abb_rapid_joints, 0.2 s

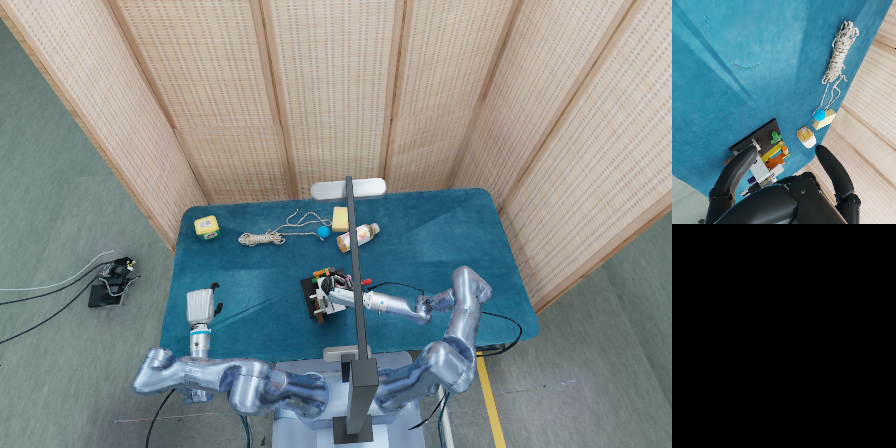R joints 58 -86 2 -91 73 -63 81, 368 27 243, 84 24 -48, -26 96 1, 18, tips -29 100 107, -50 114 132, -52 87 95, -55 85 65, -70 83 53. L joints -15 -72 11 -93 74 107 9, 332 409 206, 53 -50 -69, 82 7 57, 51, tips 25 94 124, 45 132 141, 38 76 82, 48 74 63, 62 70 51. Camera -181 36 1406, 54 -2 -84, -6 -100 -1
T_ROB_R: MoveAbsJ [57.6,-86.4,1.6,-91.2,72.8,-63.3,81.1], vmax, fine, tool0;
T_ROB_R: g_MoveTo 17.7;
T_ROB_R: Set_thumb [-28.9,100.1,107.4];
T_ROB_R: Set_index [-50.3,114.1,131.5];
T_ROB_R: Set_middle [-52.4,86.8,94.9];
T_ROB_R: Set_ring [-55.1,84.6,64.8];
T_ROB_R: Set_little [-70.4,82.7,53.1];
T_ROB_L: MoveAbsJ [-14.7,-72.3,11.1,-93.1,73.6,106.6,9.3], vmax, fine, tool0;
T_ROB_L: g_MoveTo 51.0;
T_ROB_L: Set_thumb [24.6,94.3,124.1];
T_ROB_L: Set_index [44.9,131.9,140.5];
T_ROB_L: Set_middle [38.2,75.8,82.4];
T_ROB_L: Set_ring [48.3,74.5,63.2];
T_ROB_L: Set_little [62.4,70.3,51.2];

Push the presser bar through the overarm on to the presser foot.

T_ROB_R: MoveAbsJ [58.8,-85.7,0.2,-88.0,69.7,-65.3,85.6], vmax, fine, tool0;
T_ROB_R: g_MoveTo 0.0;
T_ROB_R: Set_thumb [-29.1,100.0,107.8];
T_ROB_R: Set_index [-50.2,113.4,131.2];
T_ROB_L: g_MoveTo 52.6;
T_ROB_L: Set_thumb [24.5,94.5,123.8];
T_ROB_L: Set_index [44.9,131.5,140.5];
T_ROB_L: Set_little [62.3,70.3,51.1];
